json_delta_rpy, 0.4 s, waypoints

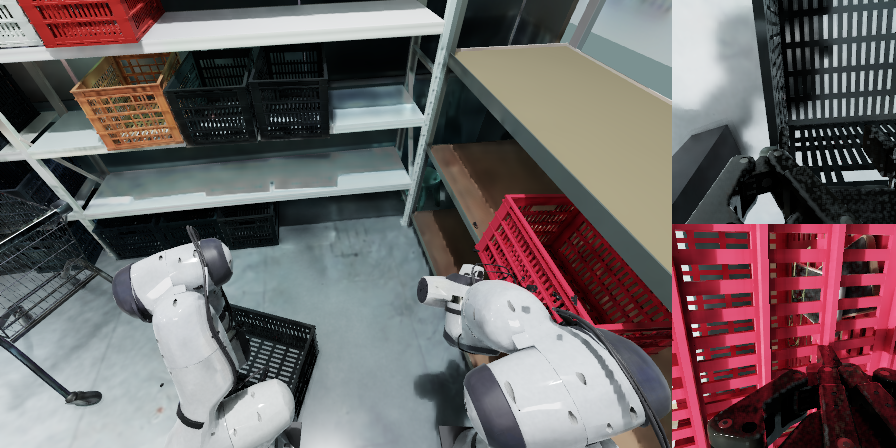R 369 -441 743, 13 -91 -38, -6 38 -92, 0. L 267 453 418, -5 -1 -100, 95 -30 -4, 61. Camera -129 78 1607, 68 3 -73, 3 -100 -1

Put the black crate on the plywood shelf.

{"right": {"position": {"x": -0.3, "y": -4.4, "z": 0.2}, "rotation": {"roll": 0.0, "pitch": 0.0, "yaw": -0.1}}, "left": {"position": {"x": -46.5, "y": 53.0, "z": -90.2}, "rotation": {"roll": 0.9, "pitch": -0.6, "yaw": 3.9}}}
